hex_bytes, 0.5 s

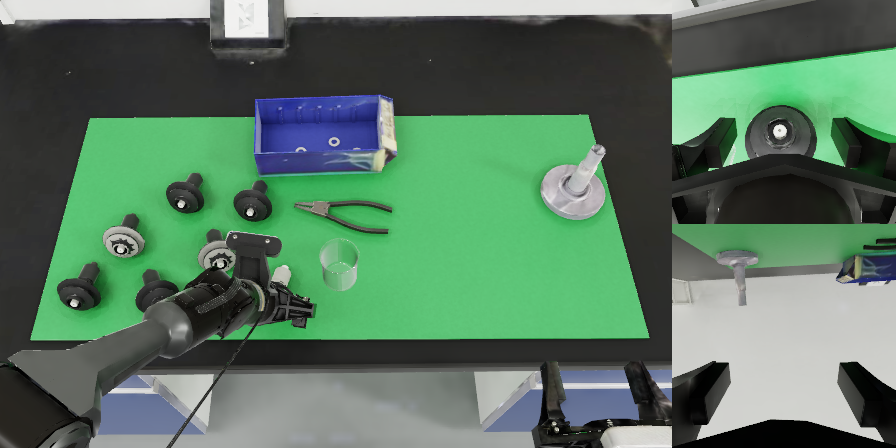R 288 672 183, -2 10 100, -100 -5 -1, 85. L -108 813 330, 14 92 37, -98 7 19, 85. Camera 849, -1 87 50, 100 1 0

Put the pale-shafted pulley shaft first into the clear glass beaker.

8008008008008008000007FE8048007FD7E97F9000
